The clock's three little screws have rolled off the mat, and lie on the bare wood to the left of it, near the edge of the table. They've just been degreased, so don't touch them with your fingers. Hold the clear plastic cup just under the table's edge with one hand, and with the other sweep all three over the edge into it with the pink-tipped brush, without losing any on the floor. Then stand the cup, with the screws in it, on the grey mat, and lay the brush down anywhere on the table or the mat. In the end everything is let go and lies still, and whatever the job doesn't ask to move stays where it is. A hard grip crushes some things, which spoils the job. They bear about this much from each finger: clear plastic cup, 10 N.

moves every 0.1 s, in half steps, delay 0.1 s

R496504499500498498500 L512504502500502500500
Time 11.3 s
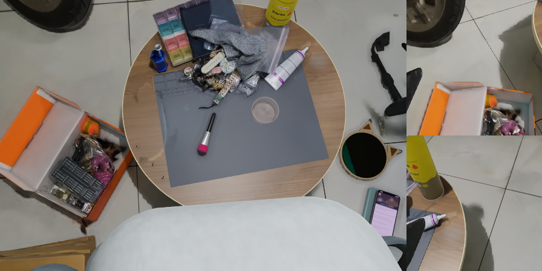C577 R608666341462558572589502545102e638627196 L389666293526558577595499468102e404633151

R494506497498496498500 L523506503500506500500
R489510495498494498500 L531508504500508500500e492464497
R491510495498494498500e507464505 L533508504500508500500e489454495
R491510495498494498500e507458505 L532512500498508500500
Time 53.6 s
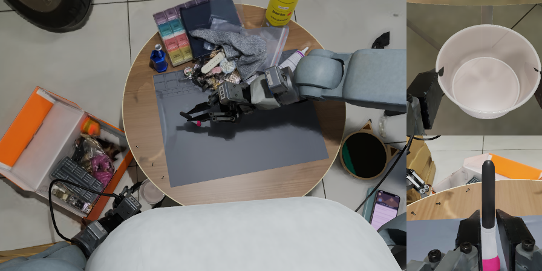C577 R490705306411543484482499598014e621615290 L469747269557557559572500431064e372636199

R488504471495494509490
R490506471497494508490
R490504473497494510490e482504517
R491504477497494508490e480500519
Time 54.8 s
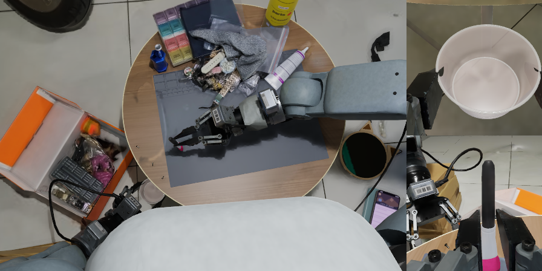C577 R483705291407523471471500596014e614623296 L469747269557557559572500431064e372636199

R492506473497494508490
R490504473495494511490
R488504473495494511490
R490506475497496508490
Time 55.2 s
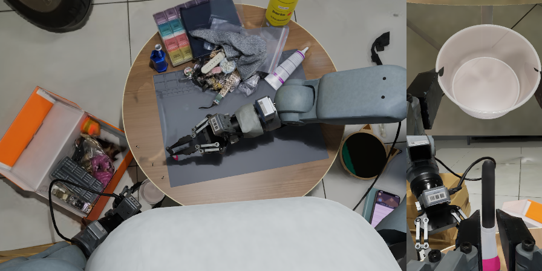C577 R481705285407516467466500594014e611627298 L469747269557557559572500431064e372636199

R491508477497496506490
R489514477497496506490
R489516477497496508490
R489516477499496508490
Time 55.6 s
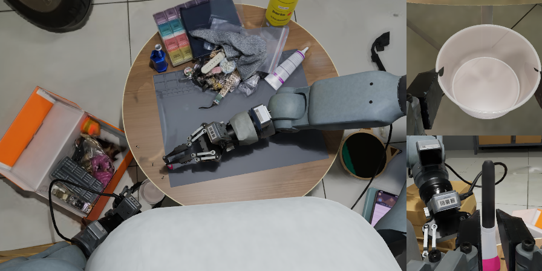C577 R478706280407510464463500593014e608632299 L469747269557557559572500431064e372636199

R494512487
R497512496
R500518502
R500516498
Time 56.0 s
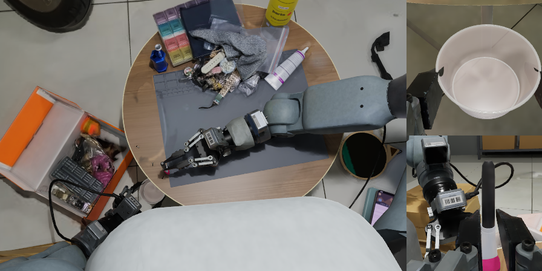C577 R477709278408507462462499593014e606636299 L469747269557557559572500431064e372636199

R497510496
R492504489
R488504484
R485502480
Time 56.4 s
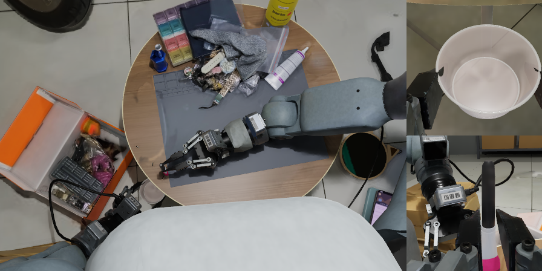C577 R476710277408507463462499593014e605638300 L469747269557557559572500431064e372636199

R485502480
R485502478
R485502476
R487502476
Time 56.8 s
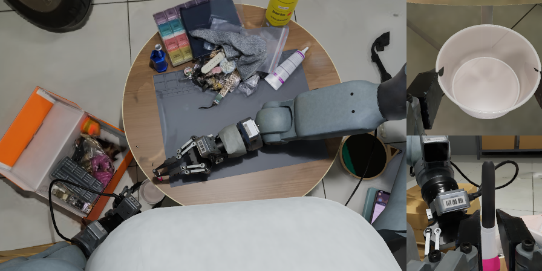C577 R472710273407507463463498593014e603639300 L469747269557557559572500431064e372636199

R487502478
R487504478
R487504476
R494492483
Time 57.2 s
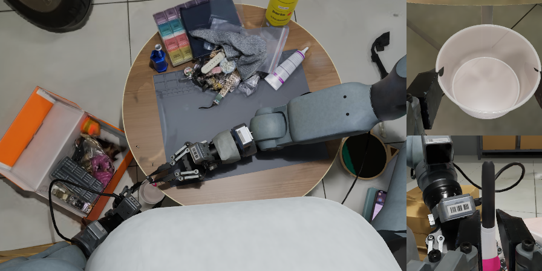C577 R469710270407507463463498593014e600639302 L469747269557557559572500431064e372636199

R501480490
R502472498
R502482500
R504494514e495484507 L495500505
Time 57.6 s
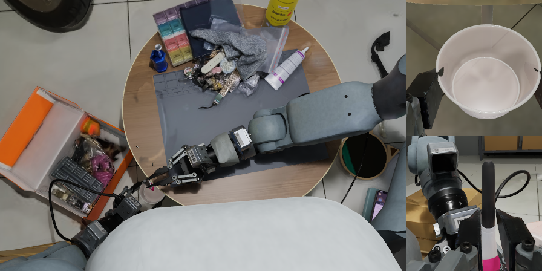C577 R468706268408507462462499592014e600637302 L469747269557557559572500431064e372636199

R508502527e495486507 L491500509500504500500
R510504531 L486500514500508500500
R510504529 L484500516502506502500
R508504527 L484500516502504502500
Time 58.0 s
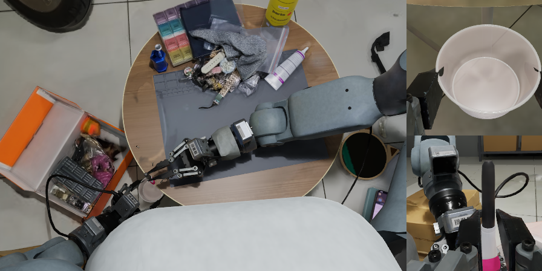C577 R469705272408507462462499593014e600635303 L468747270559557557570500428064e371635200

R508504525 L488500512500506500500
R507502523 L486500512
R505502522 L488500512502504502500
R505502520e509504495 L491500509
